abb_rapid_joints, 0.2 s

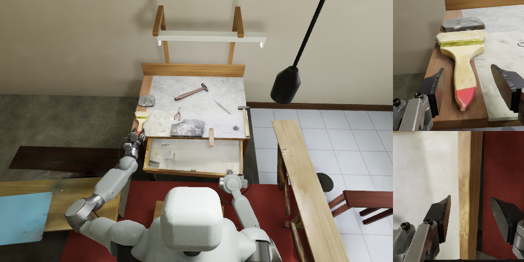R joints -59 69 12 118 97 28 85, 461 -188 -75, 50 -2 -87, -87 3 -50, 47. L joints 25 -37 27 -78 -67 -8 -17, 727 378 21, 97 0 -24, 0 -100 1, 51. Camera -132 -18 1259, 57 2 -82, 3 -100 0
T_ROB_R: MoveAbsJ [-59.0,69.5,11.6,117.9,97.1,28.0,85.0], vmax, fine, tool0;
T_ROB_R: g_MoveTo 47.2;
T_ROB_L: MoveAbsJ [25.4,-36.6,26.8,-77.8,-67.2,-8.1,-17.1], vmax, fine, tool0;
T_ROB_L: g_MoveTo 50.7;

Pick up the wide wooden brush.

T_ROB_R: g_MoveTo 47.8;
T_ROB_L: MoveAbsJ [24.4,-39.3,27.3,-73.2,-66.4,-8.8,-15.5], vmax, fine, tool0;
T_ROB_L: g_MoveTo 51.6;
